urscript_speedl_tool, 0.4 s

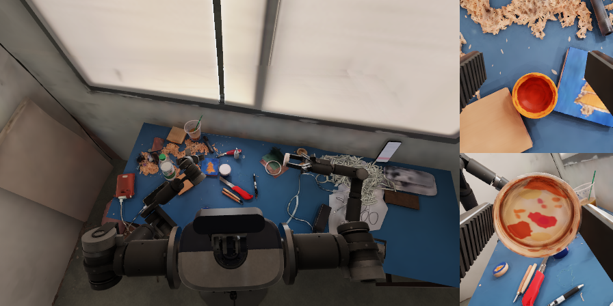R 258 1070 518, -97 0 22, 20 47 86, 63. L -217 1182 583, -9 86 50, 98 -1 20, 73. Camera 1310, -1 89 46, 100 1 0

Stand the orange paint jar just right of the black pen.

speedl(in_tool([0.000, 0.000, 0.000, 0.00, 0.00, 0.00]), a=5) # right
rq_move(59) # right
speedl(in_tool([-0.059, -0.005, 0.019, 0.11, 0.01, -0.15]), a=5) # left
rq_move(0) # left
